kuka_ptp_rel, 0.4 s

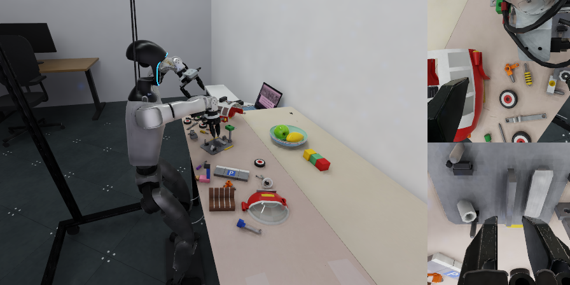R joints -107 1 96 37 14 43 78, 292 50 58, 11 -23 -97, 89 45 -1, 20. L joints -30 100 31 -40 -53 82 -62, 225 177 234, 53 -30 -79, -80 -50 -34, 82. Camera 69 -845 587, 20 83 -53, 97 -23 0

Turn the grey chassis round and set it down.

R: PTP_REL {A1 2.88, A2 1.38, A3 1.15, A4 2.83, A5 -0.26, A6 -1.66, A7 -2.34}
R: GRIP(19.5)
